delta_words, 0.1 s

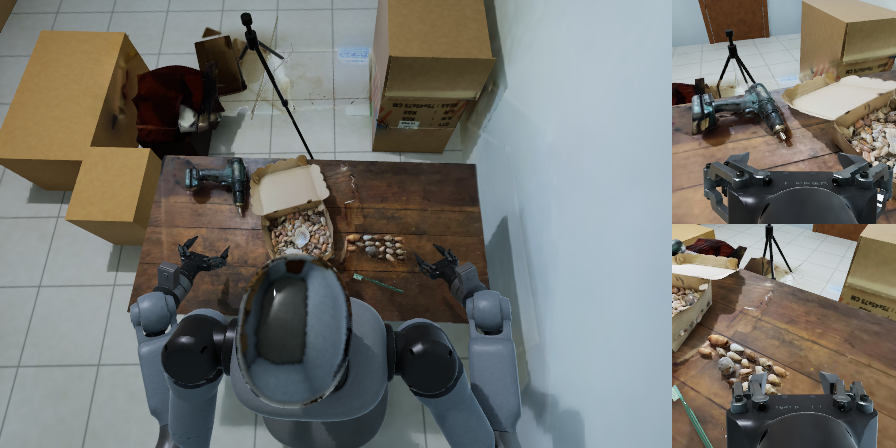R 273 1064 301, -31 66 69, 89 -6 45, 63. L -376 1055 330, 22 58 79, 96 3 -29, 103. Camera 1211, 0 94 34, 100 0 0

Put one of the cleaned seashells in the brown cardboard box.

R left 4 down 13 away 6 tipnear 3 ccw 10 tipright 4 close 39
